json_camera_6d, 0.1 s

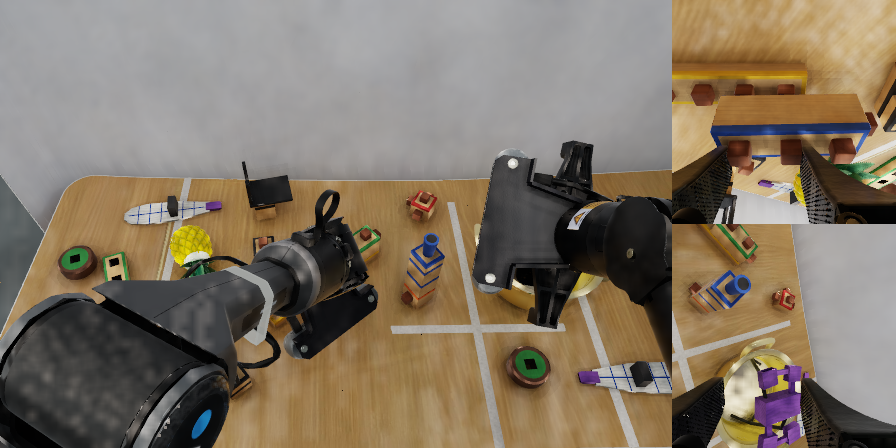R 197 7 542, -8 -3 100, 19 -98 -2, 50. L -73 71 676, -32 20 93, -77 51 -38, 45. Camera 661, 0 -60 -80
{"right": {"position": [0.197, 0.007, 0.542], "rotation": [-0.979, -0.187, -0.083, 0.189, -0.982, -0.018], "gripper": 0.050}, "left": {"position": [-0.073, 0.071, 0.676], "rotation": [0.545, 0.838, 0.008, -0.775, 0.507, -0.379], "gripper": 0.045}}

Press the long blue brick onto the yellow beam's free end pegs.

{"right": {"position": [0.196, 0.007, 0.542], "rotation": [-0.979, -0.187, -0.083, 0.189, -0.982, -0.018], "gripper": 0.051}, "left": {"position": [-0.071, 0.068, 0.675], "rotation": [0.537, 0.843, 0.009, -0.778, 0.500, -0.381], "gripper": 0.032}}
